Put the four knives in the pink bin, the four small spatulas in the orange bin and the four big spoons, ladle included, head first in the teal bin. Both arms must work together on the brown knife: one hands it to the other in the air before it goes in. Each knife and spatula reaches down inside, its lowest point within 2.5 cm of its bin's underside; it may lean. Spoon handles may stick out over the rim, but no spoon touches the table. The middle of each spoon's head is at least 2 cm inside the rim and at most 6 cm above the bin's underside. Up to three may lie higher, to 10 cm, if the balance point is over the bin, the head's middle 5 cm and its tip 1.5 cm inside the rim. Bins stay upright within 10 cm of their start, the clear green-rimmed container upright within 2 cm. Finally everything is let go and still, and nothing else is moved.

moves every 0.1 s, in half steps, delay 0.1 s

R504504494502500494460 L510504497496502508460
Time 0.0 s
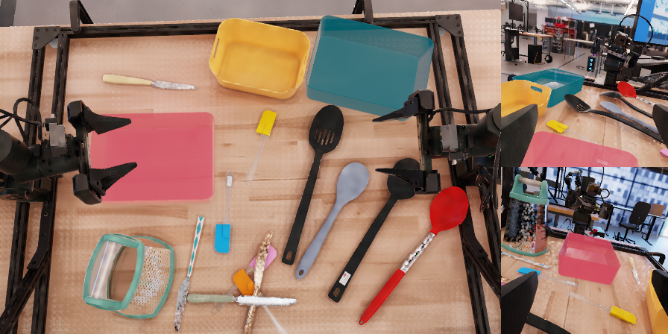C573 R557683312400507494492479597080 L452691312597497524524489403080

R509510486505500488460 L518508495493504518460
R518520471511498473463 L541516488482508537466
R524528459518498461482 L559526481475510555485
R533536448523496449493 L578530466468512570495
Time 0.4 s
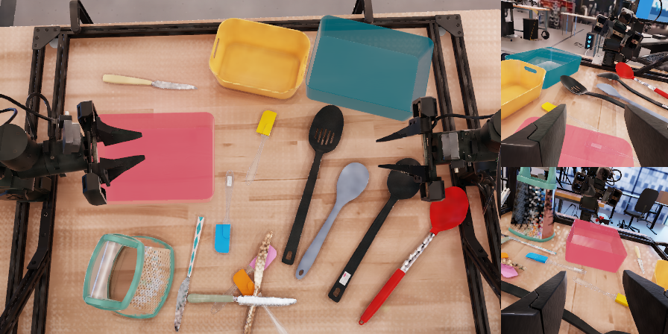C573 R559688306403525493486473595031 L458693309596523518522484404036

R539542442525494441500 L585534454466512580500
R541542440525492439500 L584536434470510585500
R541540438523490439500 L578536418475506587500
R541542436519486439500 L559534401490508578500
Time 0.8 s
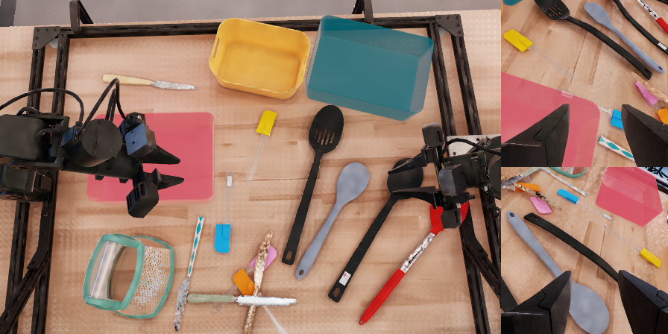C573 R566697294422562496469467589031 L471698296566575502527479406035

R541542436519484439500 L542542392496512570500
R541542436517482439500 L518550383505522556500
R543542436515482439500 L502556382512526547500
R543542436513480439500 L492558377512532541500
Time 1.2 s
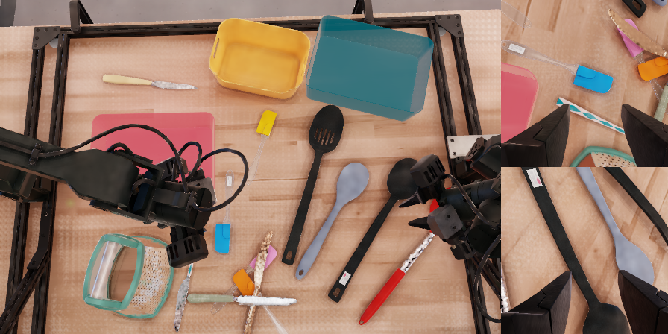C573 R574708281457590499445475580031 L475705273530595498521492403035

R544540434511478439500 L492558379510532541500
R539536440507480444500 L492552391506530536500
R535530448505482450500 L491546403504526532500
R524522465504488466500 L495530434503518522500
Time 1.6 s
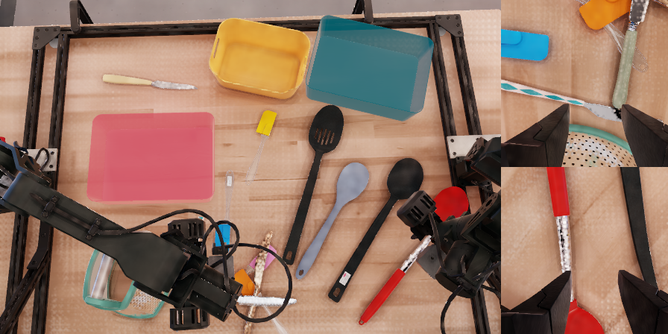C573 R583717269495600501429495571031 L473714253505600500502500400035

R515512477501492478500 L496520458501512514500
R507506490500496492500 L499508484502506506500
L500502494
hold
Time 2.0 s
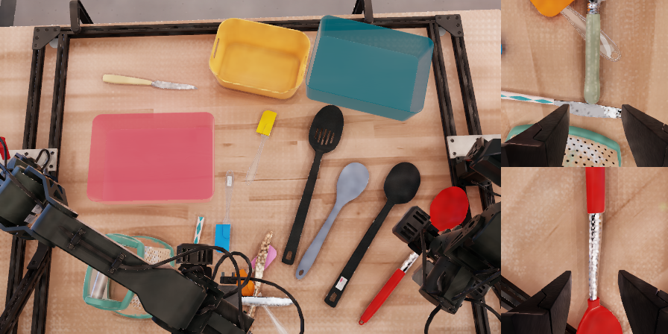C573 R585719266504600502427502568031 L472717248498600501496501400035

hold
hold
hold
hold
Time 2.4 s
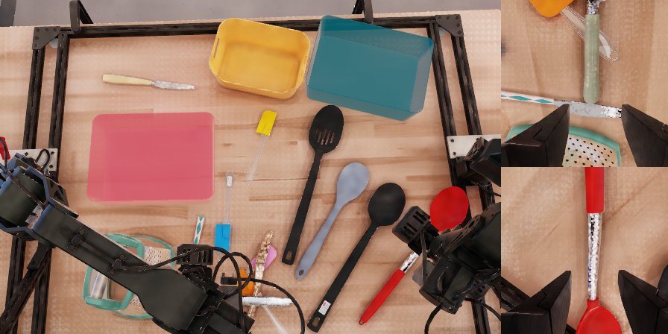C573 R585719266504600502427502568031 L473717248498600501496501400035

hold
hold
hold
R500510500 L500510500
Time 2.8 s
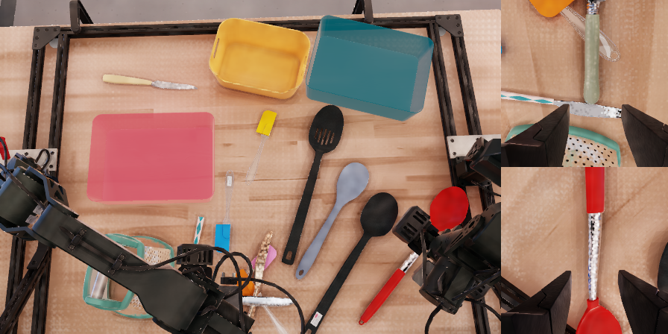C573 R585719266504600502427502568031 L473717248498600501496501400035

R498520502 L500518498
R498540502500502500500 L504536498500498500500
R498556504 L504550498500496498500
R498560504 L504554498
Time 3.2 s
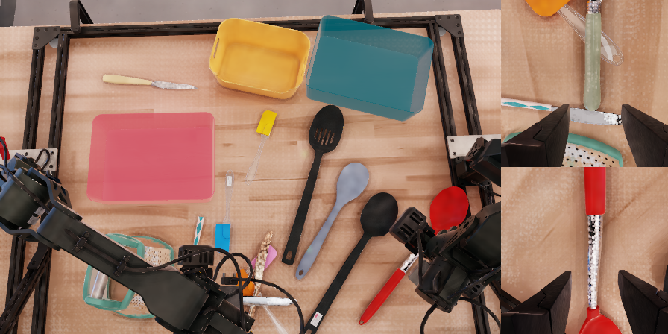C573 R585726266504600502427502568031 L473723248498600501497501400035

R498556502500502498500 L504552498
R500542502 L504536498
R500530500 L502526500
R500518500 L500516500
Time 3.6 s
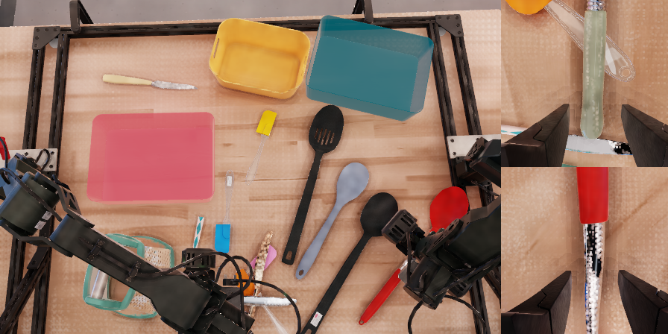C573 R585735267504600502428502569031 L473731248499600501498501400035

R500512500 L500512500
R500506500 L502504498
hold
hold
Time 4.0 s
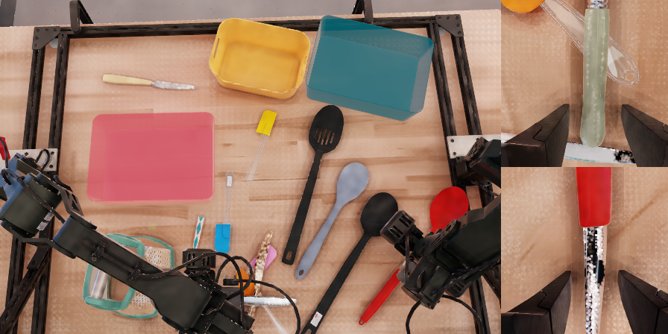C573 R584736267504600502428502569031 L473732247499600501498501400035

hold
hold
R502502500502500500469 L500500500500498500466
R502502500502500500469 L500500500498498500466
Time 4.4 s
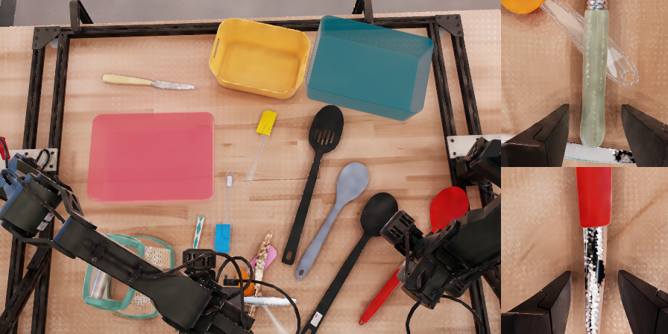C573 R585736267505600502428502569019 L473732247499600501498501400023

R500502502500500500482 L500500500500500500478
R498498500500502500488 L500500502500500500485
R502498502500500500488 L500500500500500500485
R500500500500500500488 L500500500500500500485
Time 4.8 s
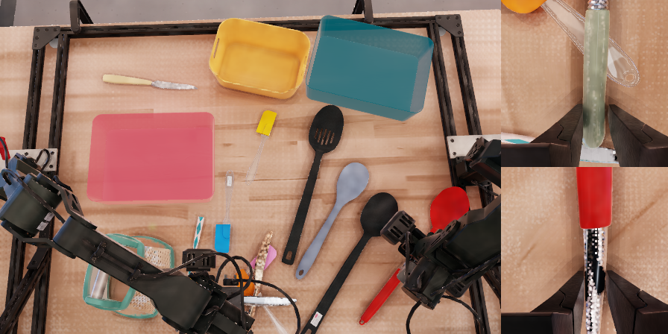C573 R585736267505600502428502569013 L473732247499600501499501400016

hold
hold
R500488500 L500492500
R500476500 L500486500
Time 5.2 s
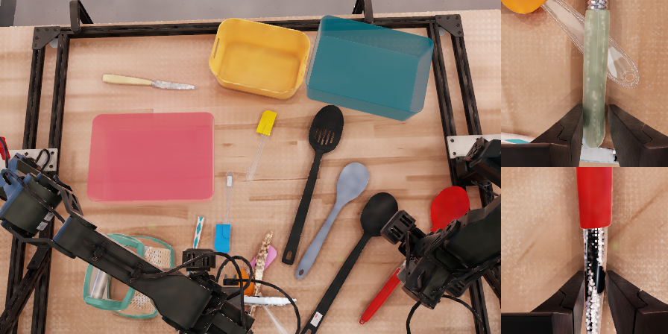C573 R585735267504600502428502569013 L473732247499600501499501400016

R498448498 L500462500
R500424498 L500442500
R500402498498500502490 L500426504
R500392502 L499422510
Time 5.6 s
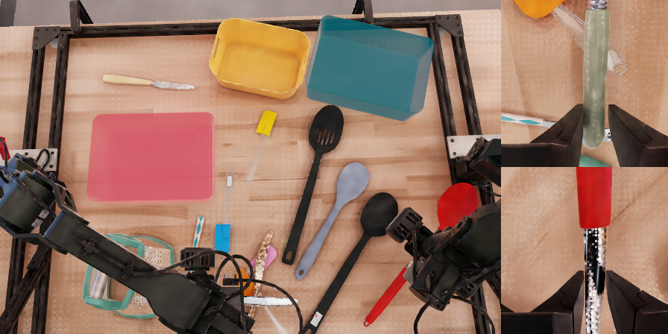C573 R585721267504600502428502569013 L473722248499600501499501400016

R500386500 L500436532500500502490
R500384500498500502490 L499452552498498502490
R496394498502494508490 L500476580500496504490
R492404498505490512490 L501488596500496506490
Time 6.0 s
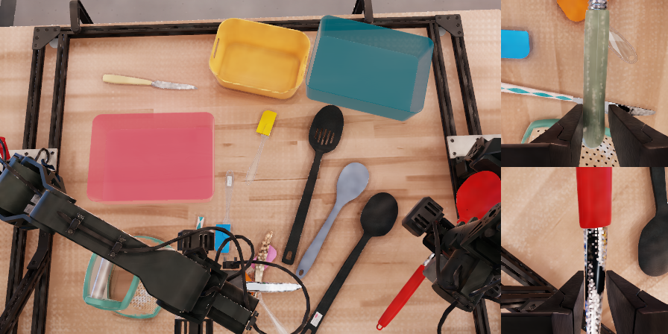C573 R584699266502600501427501569013 L474712257498600500500500400016

R482428497517478529490 L499494604500498506490
R472448495526468541490 L495494602500498506490
R464472498540462548490 L479494597500498506490
R458484502545464550490 L465494592500498508490
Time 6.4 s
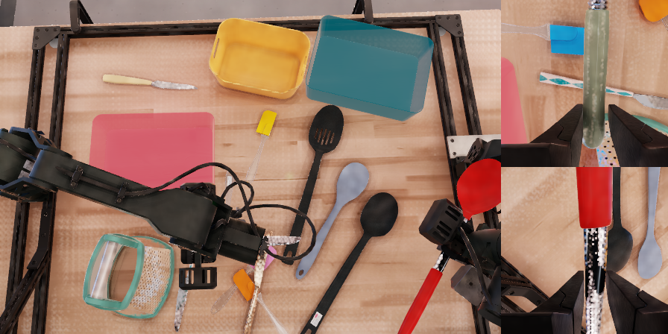C573 R579687265476596516418471550013 L472710278493600500503500400016

R462496534540488538490 L449492585497498510490
R469502564531510528490 L438492581497498510490
R477514603517538515490 L430492578499498510490
R482518623509554511490 L428492578499498510490
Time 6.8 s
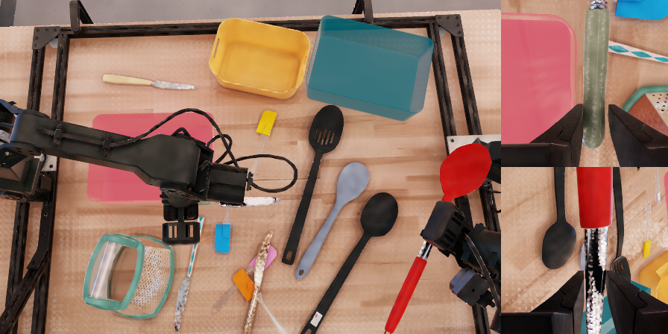C573 R573688277458583538428445542013 L461708294487599498505498400016

R483520635505564510490 L424496566500500508490
R485520637505564514490 L419502556
R485522637507562518490 L410514535502502498490
R483522635509560520490 L405520523502502494490
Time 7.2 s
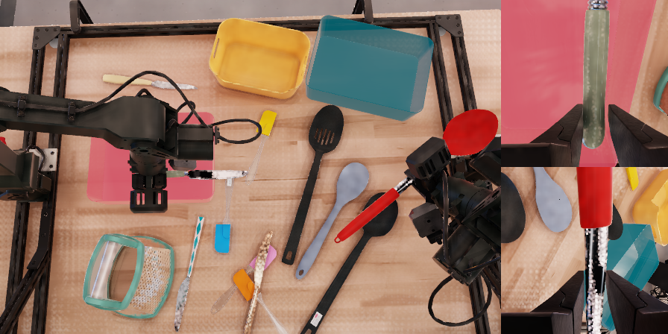C573 R569692306472578556458437566013 L445707305484599497504498400016

R483520635511558525490 L413524511502504492490
R483520635509556528490 L422522506502504492490
R483520635494550532490 L444516503502502494490
R479522633480544533490 L464510502
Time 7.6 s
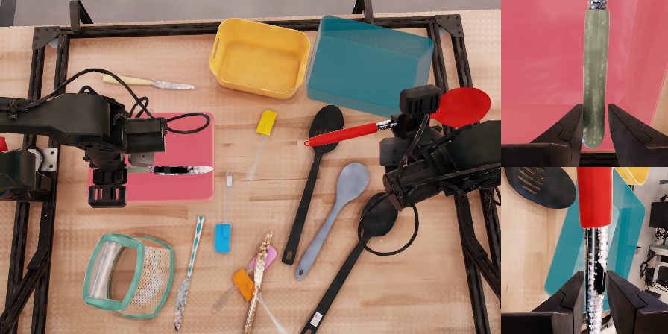C573 R565695335483571568499431572013 L429711307489599499503499400016

R475524631462538534490 L486504501
R475526629448536535490 L496502500
R473524629442536535490
R473522629438538533490
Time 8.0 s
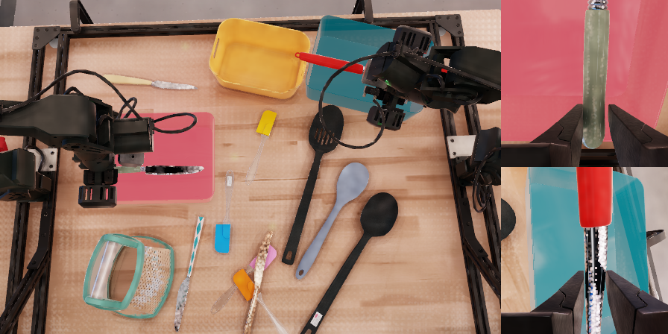C573 R561701362480587546534462586013 L427712307490599499503500400016

R476520615445536525490
R477518601449532519490
R484514569465522512490
R492508546478514507490
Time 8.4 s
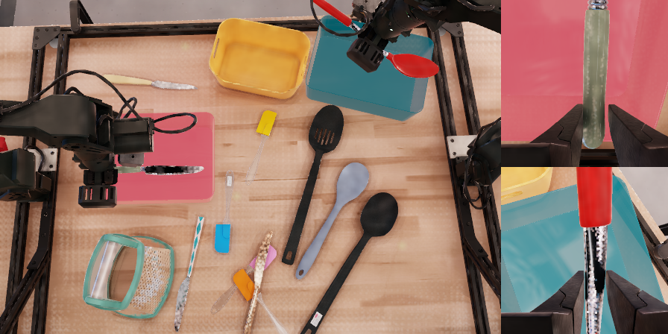C573 R557705383475595520557498582013 L427712307490599499503500400016

R493502518490504503490
R498500506
hold
hold
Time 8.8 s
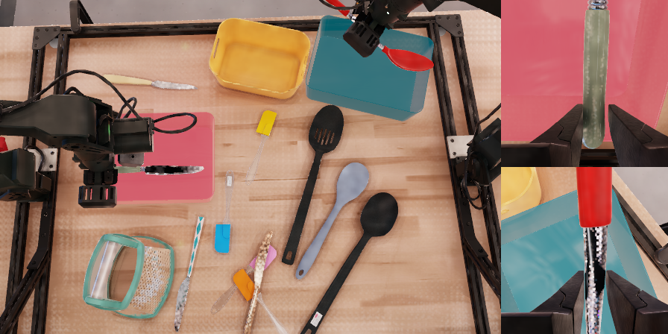C573 R557705385474595516559502581013 L427712307490599499503500400016

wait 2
R494506502 L502508500500502500490
R490516501 L506516498
R488540503 L508540496
R486558503500498500490 L510558497500502500490
R492568504 L506564498
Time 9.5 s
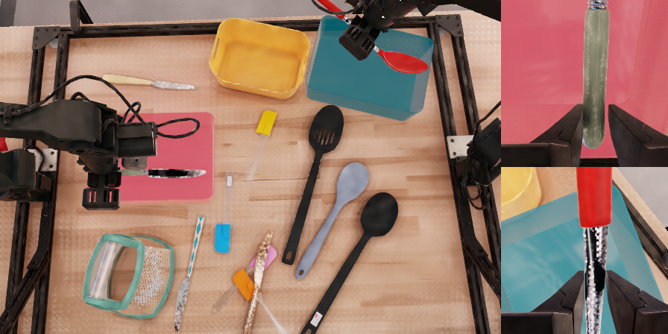C573 R555712386474595516558502581013 L428719307490599499501500400016

R494566504 L504562500
R498552502 L502548500
R500536500 L500534500
R500520500 L502520500
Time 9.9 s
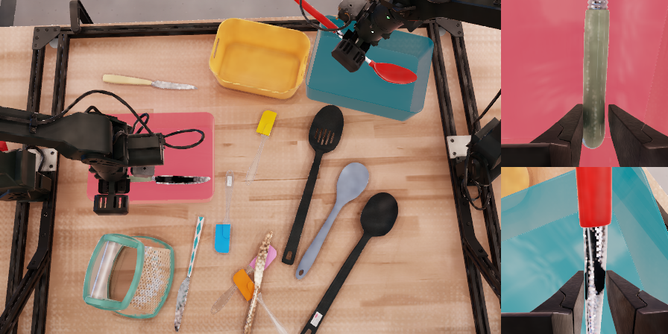C573 R554722386474595516558502582013 L429729307490600500501500400016

R500514500 L500512500
R500506500 L500504500
L500502500
hold
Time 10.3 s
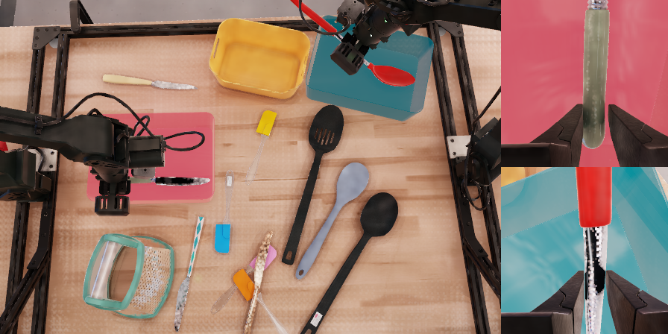C573 R554724386474595516558502582013 L428730307490599499501500400016

hold
hold
R500500500500500500514 L500500500500500500514
R502500500500500500512 L500500498500500500512
R502488498500500500510 L500492500500500500510
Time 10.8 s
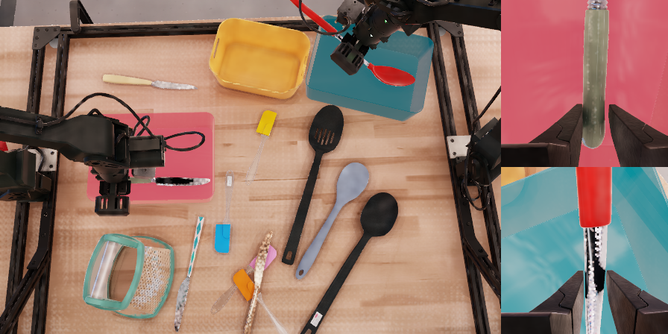C573 R554724386474595516558502582023 L429730307490599499501500400026

R504480496 L500482500
R507464476496508500500 L502462508
R510454456492516500500 L499448518500502500500
R512458421486532501500 L500436540500504498500
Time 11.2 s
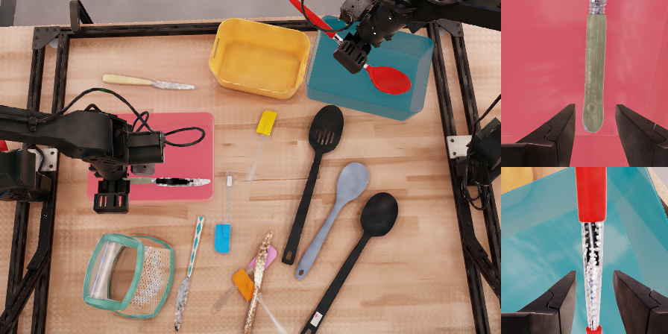C573 R555718381475596515562504579024 L429724308490600499501499400027

R516466395482544501500 L499432558
R517478375478554499500 L498436576500504496500
R517486369476558497500 L497444586500506496500
R517492365478560497500 L497458594502508496500
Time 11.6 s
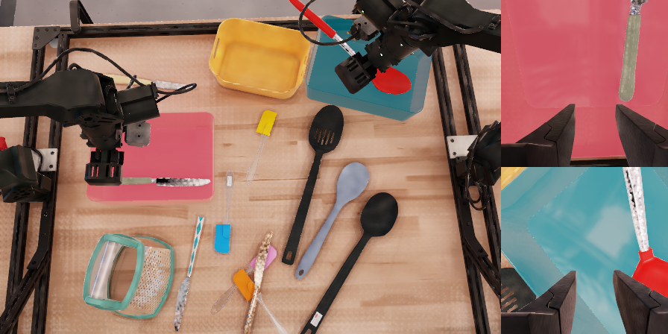C573 R559712359480597510585512552024 L429711323493600499498499400027

R517496365480560497500 L497468598500508496500
R517502365480560495500 L499486602500506496500
R517506365482560495500 L497498604500506496500
R517510365482560495500 L499510604500508496500
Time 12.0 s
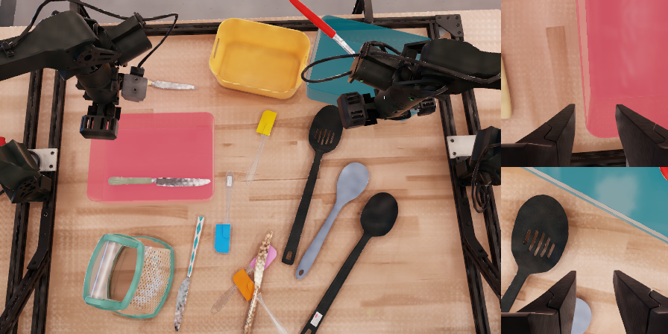C573 R564712333487599505599513511024 L429708343496600499493499400027

R517510367484562493500 L498516606500508496500
R517514367486562491500 L499520592500506496500
R517514367486562491500 L500522582502504496500
R514516379488556491500 L499516556
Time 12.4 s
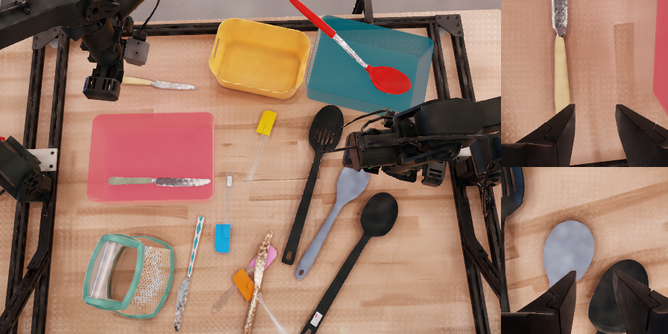C573 R568715306493600502594508468024 L428713362499600499489499401027

R512514392490550491500 L500510536500504500500
R508510426494532494500 L501504514
R506504454496522496500
R503502480498508498500
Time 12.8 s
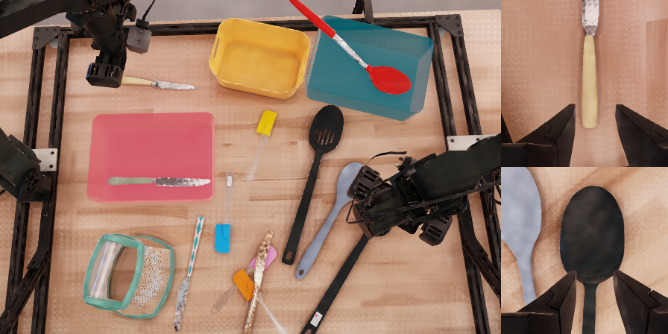C573 R571717290497600499584502445024 L428714367499600499487499401027

R500500492
hold
hold
hold
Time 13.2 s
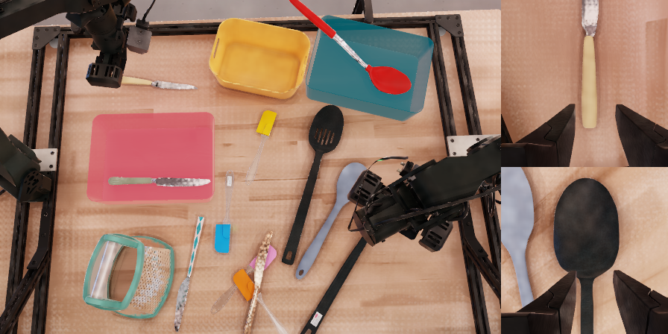C573 R571717289497600499583502444024 L428714367499600499487499401027

R494504492500500500513 L500506500500498500509
R489504483500500500513 L500512500500500500509
R474510463500500500508 L500528502500500500506
R461512446 L502538504
